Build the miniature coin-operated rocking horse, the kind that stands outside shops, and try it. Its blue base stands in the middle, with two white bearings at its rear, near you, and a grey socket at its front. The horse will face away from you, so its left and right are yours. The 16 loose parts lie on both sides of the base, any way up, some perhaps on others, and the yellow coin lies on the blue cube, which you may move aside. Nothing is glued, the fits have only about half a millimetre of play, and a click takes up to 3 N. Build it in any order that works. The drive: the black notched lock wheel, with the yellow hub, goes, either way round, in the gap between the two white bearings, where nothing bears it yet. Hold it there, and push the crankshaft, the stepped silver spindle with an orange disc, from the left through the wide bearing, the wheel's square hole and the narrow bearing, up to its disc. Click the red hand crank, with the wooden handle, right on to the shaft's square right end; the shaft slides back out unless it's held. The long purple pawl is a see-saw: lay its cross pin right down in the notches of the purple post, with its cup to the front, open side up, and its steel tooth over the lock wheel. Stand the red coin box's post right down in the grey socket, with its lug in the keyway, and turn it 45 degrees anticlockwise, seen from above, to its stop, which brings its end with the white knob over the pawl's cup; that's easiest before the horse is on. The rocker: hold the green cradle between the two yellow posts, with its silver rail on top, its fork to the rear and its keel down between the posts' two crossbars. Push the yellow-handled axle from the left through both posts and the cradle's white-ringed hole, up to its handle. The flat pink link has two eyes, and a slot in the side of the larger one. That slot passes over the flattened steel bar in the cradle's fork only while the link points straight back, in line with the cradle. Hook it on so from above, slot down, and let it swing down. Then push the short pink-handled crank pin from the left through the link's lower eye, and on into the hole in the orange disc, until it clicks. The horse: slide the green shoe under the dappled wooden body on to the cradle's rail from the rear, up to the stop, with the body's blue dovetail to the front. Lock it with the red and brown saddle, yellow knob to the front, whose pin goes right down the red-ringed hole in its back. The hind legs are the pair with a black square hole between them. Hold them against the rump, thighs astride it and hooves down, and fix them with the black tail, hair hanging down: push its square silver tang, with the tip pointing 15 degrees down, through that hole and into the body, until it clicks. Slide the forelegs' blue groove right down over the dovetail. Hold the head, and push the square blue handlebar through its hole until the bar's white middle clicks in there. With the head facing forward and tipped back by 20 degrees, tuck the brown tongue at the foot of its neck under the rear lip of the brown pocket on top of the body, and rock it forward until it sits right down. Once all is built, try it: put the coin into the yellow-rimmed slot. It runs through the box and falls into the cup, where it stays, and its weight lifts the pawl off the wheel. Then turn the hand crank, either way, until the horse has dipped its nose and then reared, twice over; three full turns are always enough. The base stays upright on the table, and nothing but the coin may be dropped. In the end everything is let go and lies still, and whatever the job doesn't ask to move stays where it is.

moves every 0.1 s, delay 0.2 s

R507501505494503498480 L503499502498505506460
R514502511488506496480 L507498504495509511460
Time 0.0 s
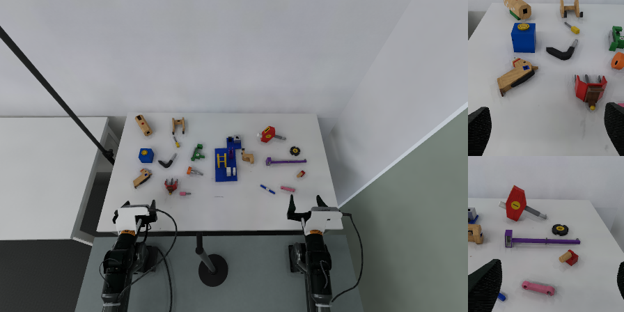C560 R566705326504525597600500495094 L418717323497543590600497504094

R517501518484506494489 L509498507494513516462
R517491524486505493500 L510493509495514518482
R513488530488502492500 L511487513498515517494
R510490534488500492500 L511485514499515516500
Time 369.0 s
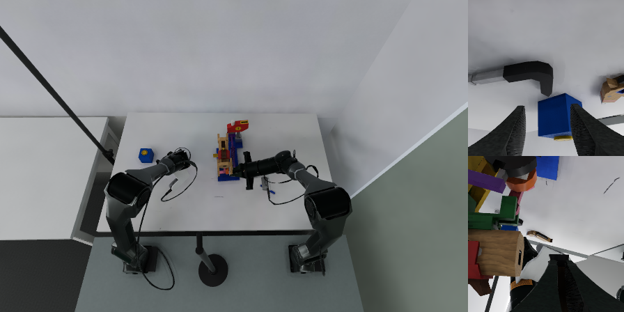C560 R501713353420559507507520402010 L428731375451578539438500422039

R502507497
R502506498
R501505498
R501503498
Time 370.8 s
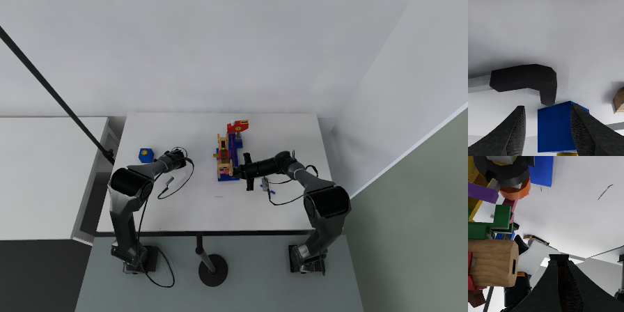C560 R501715352420560505508519402010 L422737380450577540437500422039

L498511502
L499508501
L500506500
L501506500
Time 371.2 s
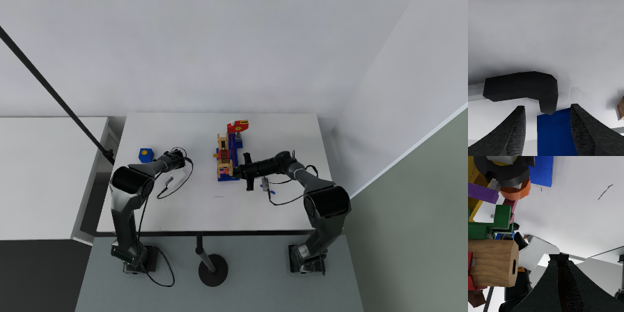C560 R502715352420560505508519402010 L421739380450577540437500422039

L501506500
L501506500
L501504500
L500503500
hold
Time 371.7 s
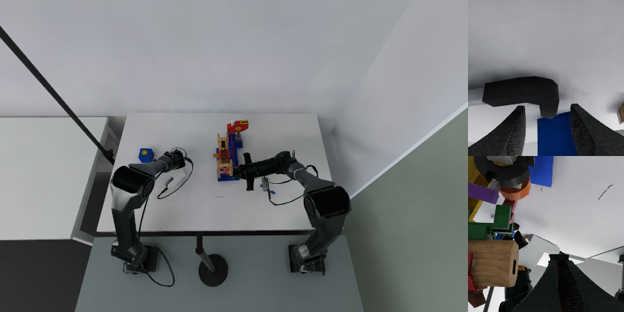C560 R502715352420560505508519402010 L421740380451577540437500422039

hold
hold
hold
L500500500500500500461
L500500500501500500461
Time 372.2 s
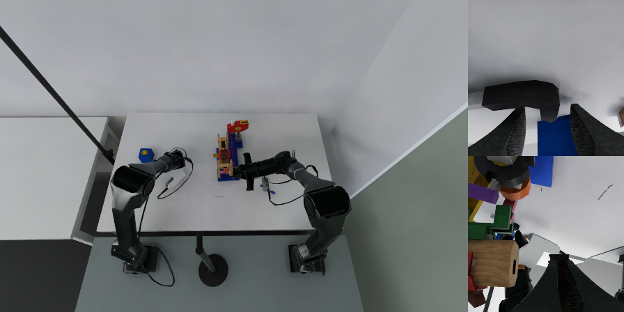C560 R502715352420560505508519402010 L421741380451578540437500422039

L500500500500500500476
L500500500500500500489
L500500499500500500489
L500500499500500500489
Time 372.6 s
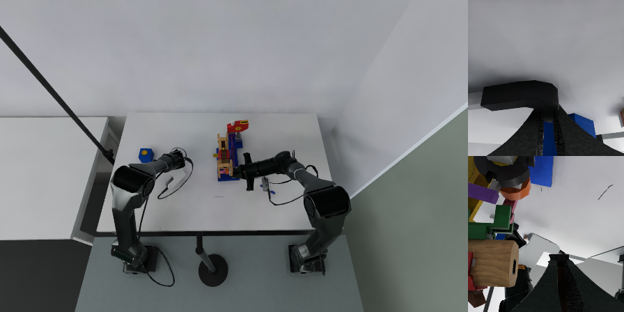C560 R502715352420560505508519402010 L421741381451577540438501422012

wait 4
R499507503 L500489500
R499515505 L500479499
R499516506500501500491 L502468495502500499490
R498513505 L505461492505500498490
R498506503 L512470481509501494490
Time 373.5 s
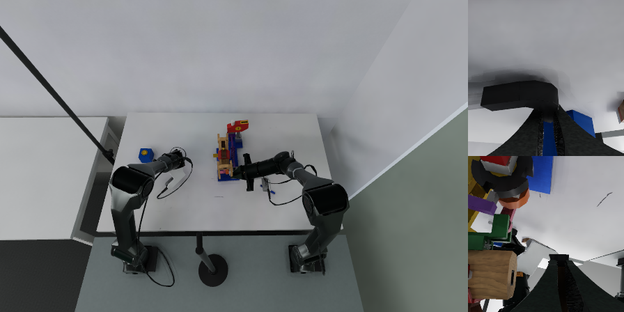C560 R502719353421561505509519402010 L421737380451578540437500423012

R498502502 L519482470511502490490
R498499500 L520492471510502490490
R498498500 L521497472510503488490
R498497500 L521501470509503487490
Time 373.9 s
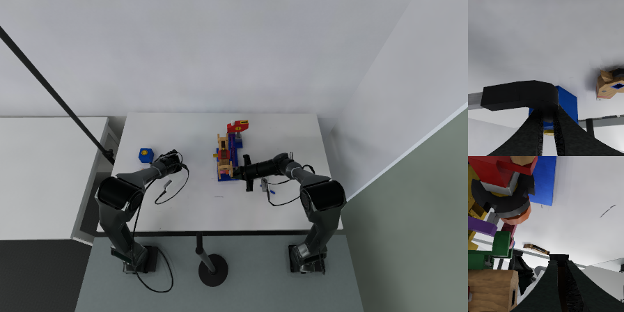C560 R502722354421561506508519402010 L424730371457577547438512423012

R498497500 L519503471508503487490
R498498500 L520506469507503485490
R499498499 L521508467506503483490
R499498499 L520508470504503484490
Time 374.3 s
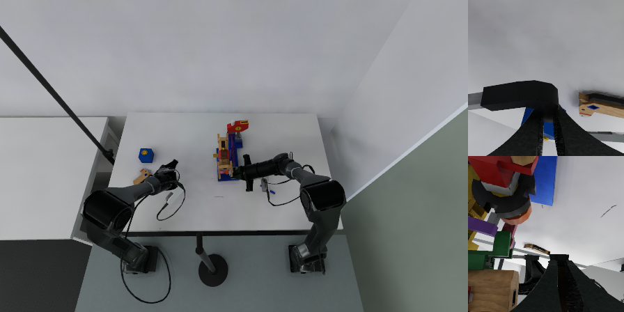C560 R502721354421561506507519402010 L428730361468577555438527426012

R499499499 L522509469503503482490
L526510468502503480490
L521508476501502484490
L524508477499502483490
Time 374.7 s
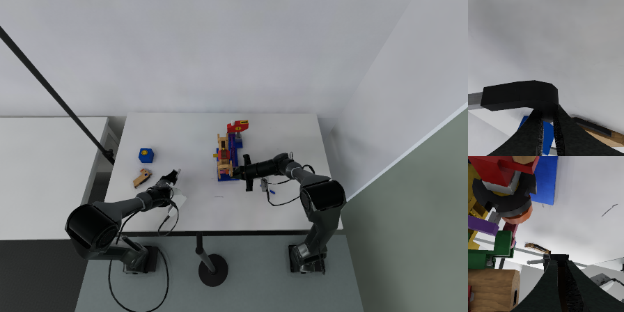C560 R501721354421561506507519402010 L433732350485579559443542429012

L527507475498502480490
L533507472496503477490
L536506471495503475490
L539502473494503475490
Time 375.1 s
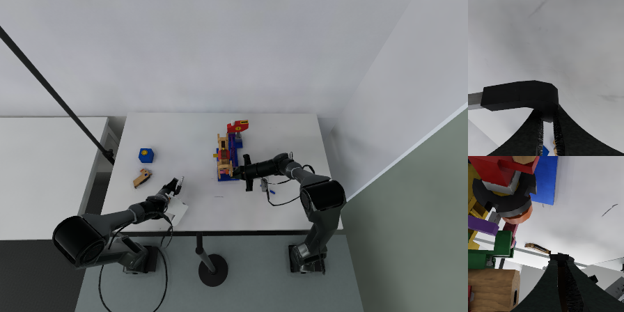C560 R501721354421561506507519402010 L440733341502580560451553431012

L541500475493503475490
L544494478493504475490
L546491480492504474490
L547486482492504473490
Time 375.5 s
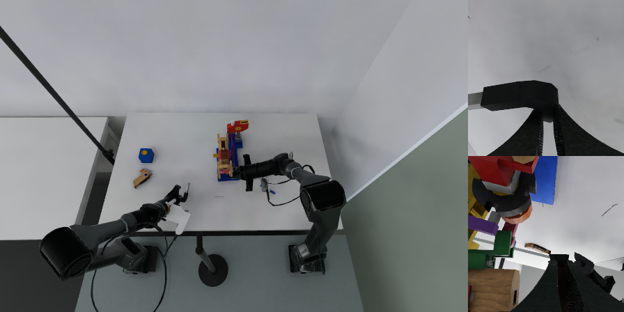C560 R501721354421561506507519402010 L449733334523579557462561430012

L548483483492504472490
L549479484491503472490
L550477485490503472490
L550474487489503472490
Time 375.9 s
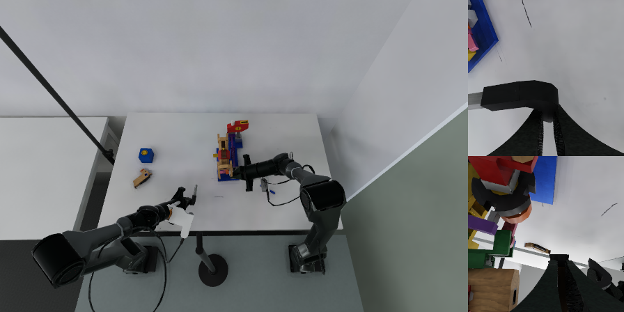C560 R501721354421561506507519402010 L461728330543574551474565428012

L552471490488503471490
L552472492485502472490
L551474493483502474490
L548483496479500477490
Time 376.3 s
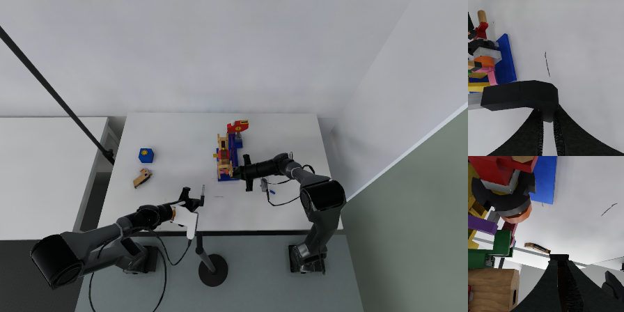C560 R501721354421561506507519402010 L472722327561566544489563423012

L546489499477499480490
L544495502475498483490
L541498504474498484490
L532497503480499487490
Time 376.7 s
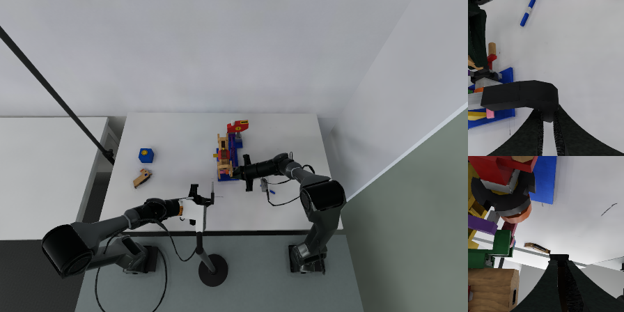C560 R501721354421561506507519402010 L483720327569564534499547412012

L527497504483499489490
L525496506485499490490
L524496507485499490490
L523495506487500490490
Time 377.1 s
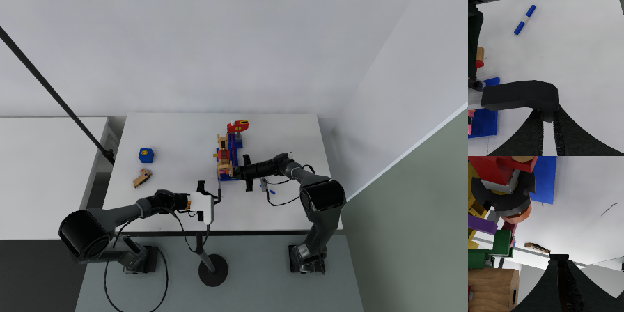C560 R501721354421561506507519402010 L489723329571566525505532405012

L519494502490500491490
L516492503492500491490
L514491504494501492490
L514491506495501492490
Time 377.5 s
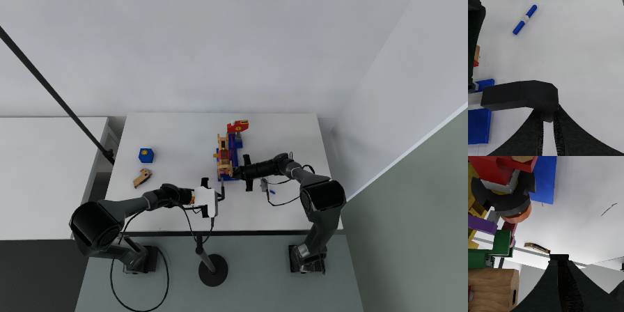C560 R501721354421561506507519402010 L491724331572566521506524403012

L514491507495501492490
L514491504495501492490
L514490502495501492490
L514489499496501492490
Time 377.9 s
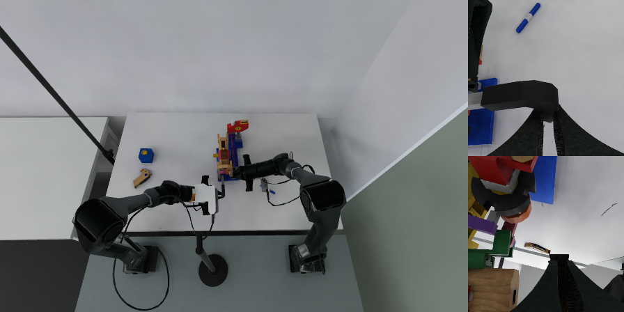C560 R501721354421561506507519402010 L491724334572567520506523403012

L513489498496500492490
L513490498496500491490
L513490498496500491490
L512491499497500493490
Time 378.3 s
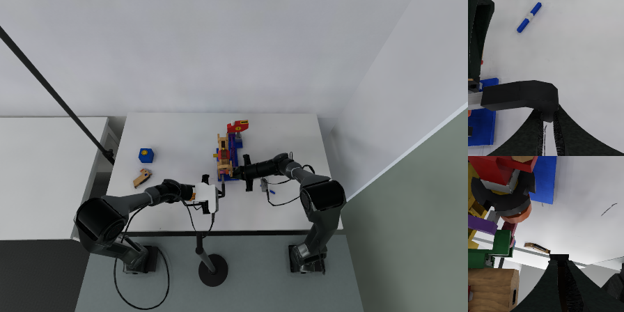C560 R501721354421561506507519402010 L492724334572566520506522403012

L508492500498500495490
L505495499499501497490
L502498498
hold
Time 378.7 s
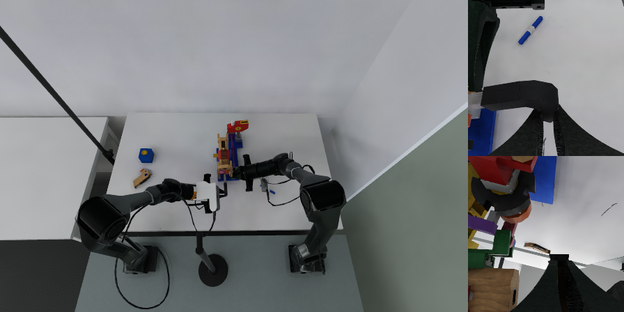C560 R501721354421561506507519402010 L494722334576563518507519402012

hold
hold
hold
R500505501
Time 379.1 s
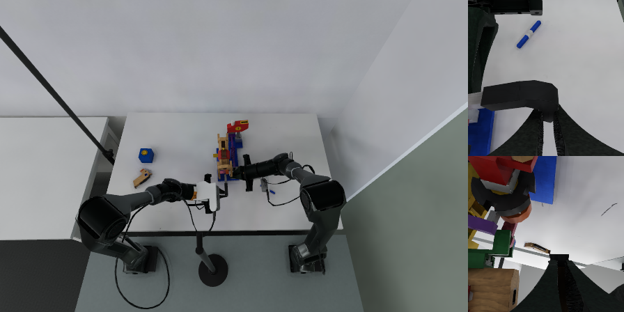C560 R501721354421561506507519402010 L494722334576562517507519402012

R500510502
R500514503
R500517503
R501518503
R501519504500501500491
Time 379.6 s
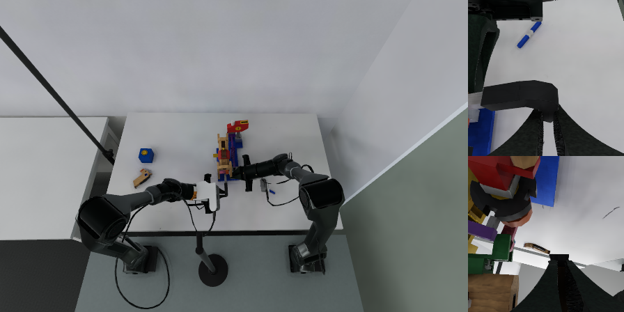C560 R501723355420560505508520402010 L494722334576562517507519402012

R502515503
R503513504
R503512505
R503512505
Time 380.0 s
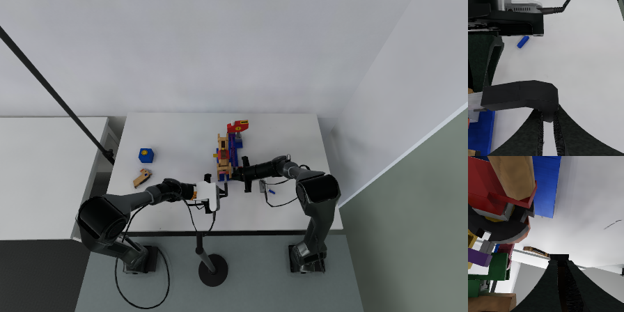C560 R500727355419559505508520402010 L494722334576562517507519402012

R503510508
R503507510
R503507511
R503507510499502498491
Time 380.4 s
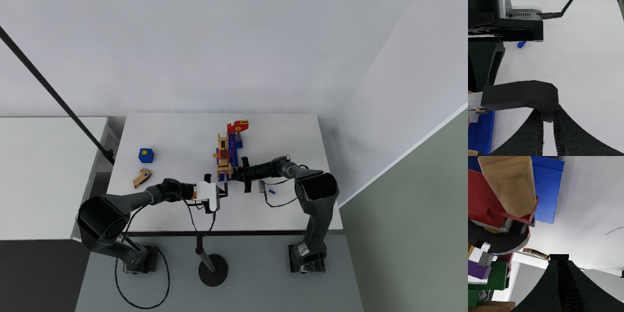C560 R500729356419559505509521403010 L494722334576562517507519402012

R504507508499503498491
R505506507499503498491
R505506507499503498491
R505506507499503498491
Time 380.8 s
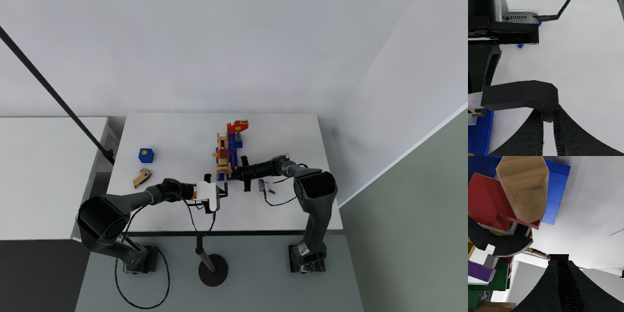C560 R499729357419558505510521403010 L494722334576562517507519402012

R505506507499503498491
R505506506499503498491
R505506506499503498491
R503501500498504497491
R501496494497505496491
R501491493497505496491
R501486492499502498491
R500482491
R500482491
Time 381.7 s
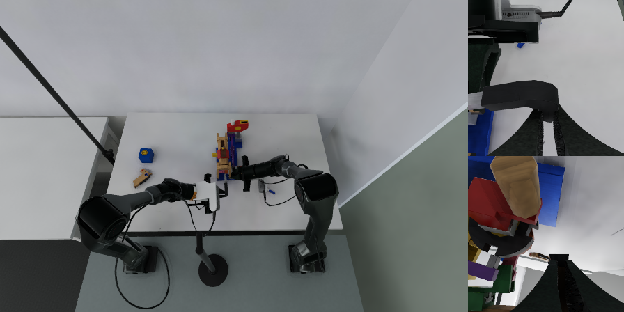C560 R500727357421561508504517402010 L494722334576562517507519402012

R499481491
R499479490502497500491
R498481492502497500491
R496482493503496501491
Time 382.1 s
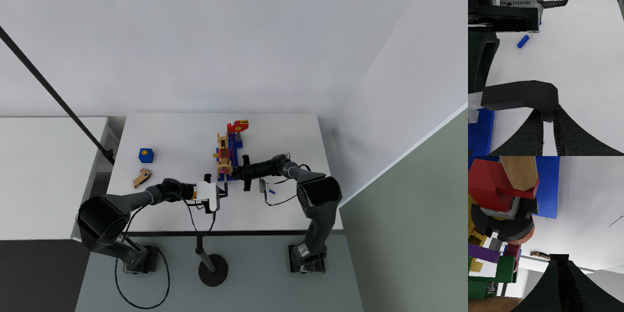C560 R501725356423563508502515401010 L494722334576562517507519402012

R495482494504496503491
R494483495505496503491
R494483496505496503491
R494483496505496503491
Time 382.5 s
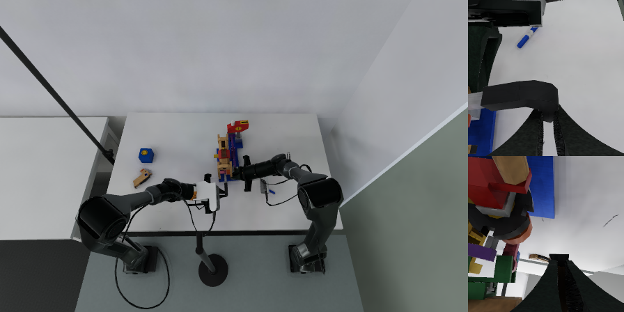C560 R502725355423564507502513401010 L494722334576562517507519402012

R495484496504496503491
R495484498504497503491
R495486499503497503491
R495489499502498503491
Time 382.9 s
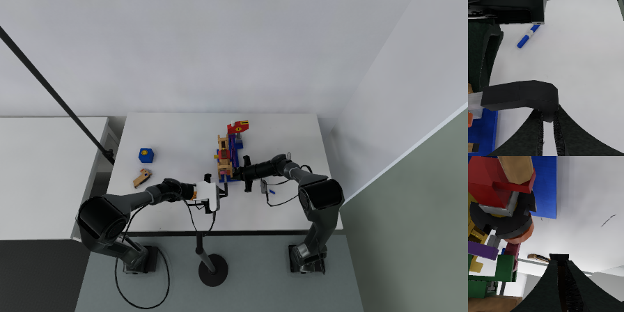C560 R502724355424564507504516401010 L494722334576562517507519402012

R500507501497501500491
R505519501495504497491
R506519502495504496491
R506515502497503497491
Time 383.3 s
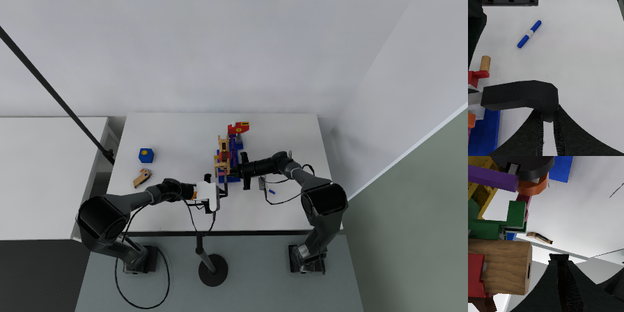C560 R498717354419559506508521403010 L494722334576562517507519402012

R505510503498503497491
R503506502
R502503501
R502502501
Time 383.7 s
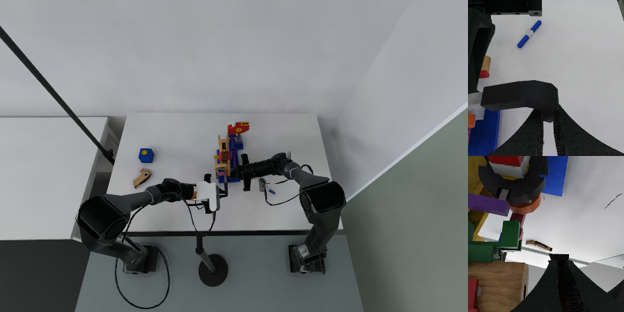C560 R499720354421561507506519402010 L494722334576562517507519402012

R502502501
R502502500
R502502500
R502502501
R502502501
R501502501
R501501501
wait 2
R500505501
R500509502500500501492
R500514503
R500518504
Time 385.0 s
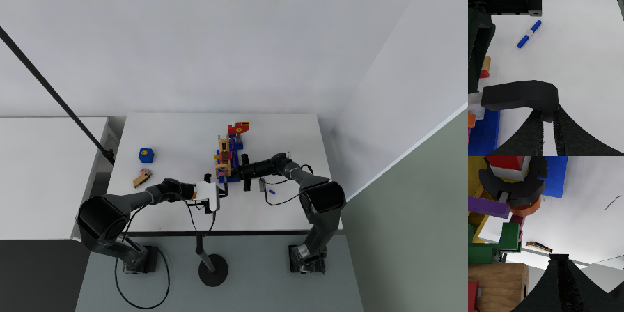C560 R499720354421561507506519402010 L494722334576562517507519402012

R501523505
R503526505497502500492
R504525504496503498492
R505528505495504497492
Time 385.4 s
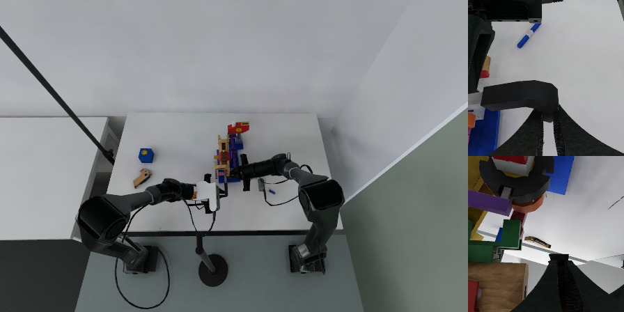C560 R498720354418557506509523403010 L494722334576562517507519402012

R506530506495504496492
R506532507495504496492
R507532506494504495492
R508532509494505494492
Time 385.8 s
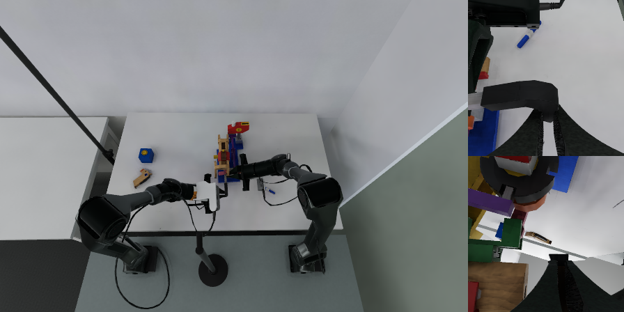C560 R497720355416554506510525404010 L494722334576562517507519402012

R509532511494506493492
R509532513494506493492
R510532512494506492492
R511532510494507492492
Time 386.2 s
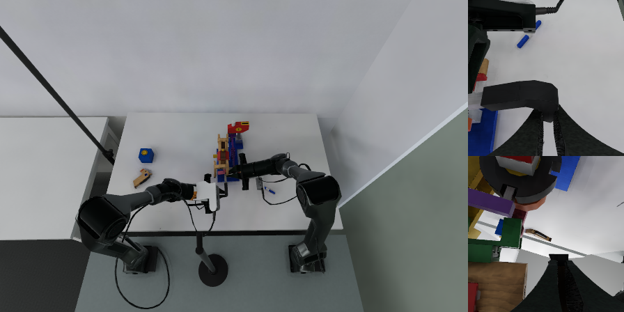C560 R496720356415553504510525404010 L494722334576562517507519402012

R512532508494507492492
R512532508493507492492
R512532508493507492492
R512532508493507492492
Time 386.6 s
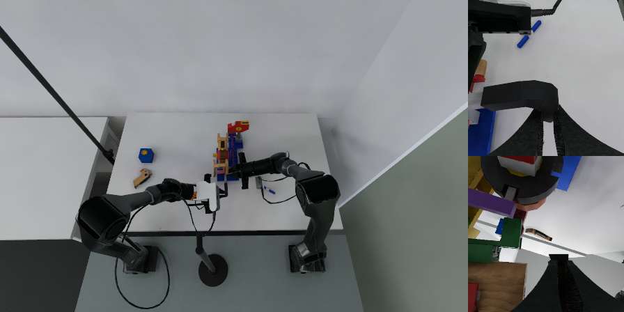C560 R496721356415553504511525404010 L494722334576562517507519402012

R512532508494507492492
R512532508494507492492
R508520503496505494492
R503508498498504496492
R506515497497506494492
R508522496495507492492
R509525495494507491492
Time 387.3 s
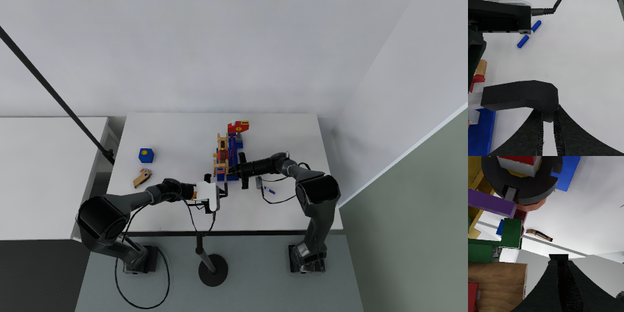C560 R497721356416554506509525404010 L494722334576562517507519402012

R510527496493507491492
R509520496494506492492
R508513496494505493492
R508507496495504493492
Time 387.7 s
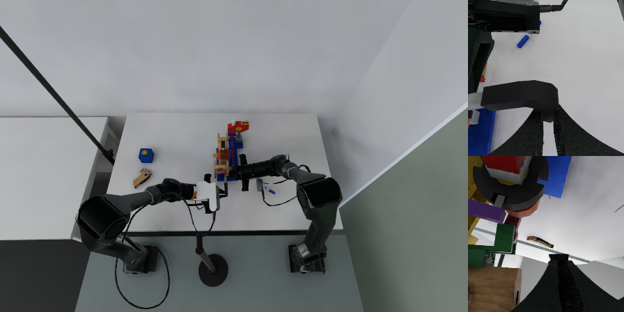C560 R497722355418557508507523403010 L494722334576562517507519402012

R507502495495503495492
R505497495496502496492
R499486493
R496482494501498502492
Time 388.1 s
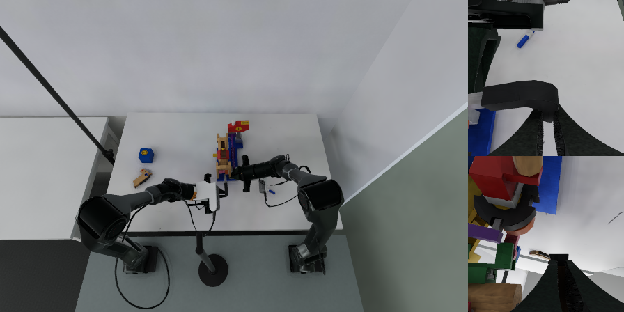C560 R501725355424565509502517401010 L494722334576562517507519402012

R494484495502497503492
R494487496502497503492
R494489496502497503492
R494489496501497503492
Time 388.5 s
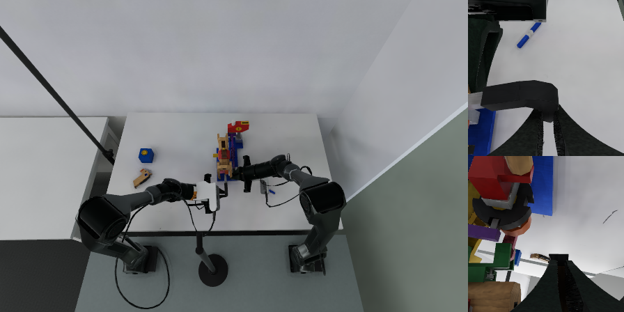C560 R501723354425565510501516401010 L494722334576562517507519402012

R494490496501496503492
R494491496501497503492
R495493497501497502492
R496494498501497502492
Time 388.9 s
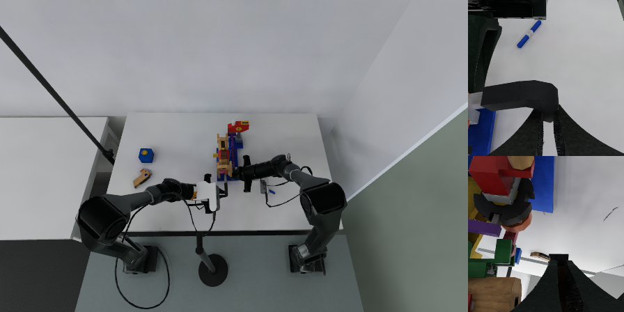C560 R501722354424564510502516401010 L494722334576562517507519402012

R496496499
R498498499
hold
hold
